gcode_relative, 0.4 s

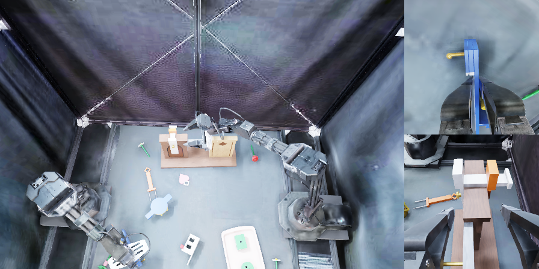R 268 46 212, -8 92 -38, 100 9 0, 60. L -186 236 24, 1 0 -100, -54 84 0, 4. Camera -240 -37 1267, 44 1 -90, 4 -100 1

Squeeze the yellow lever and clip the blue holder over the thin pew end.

T1 G91 G1 X-35.4 Y0.1 Z27.1 A-0.3 B-1.3 C7.8 S60.2
T2 G91 G1 X5.8 Y-11.1 Z49.5 A-2.6 B-0.8 C-4.0 S0.0
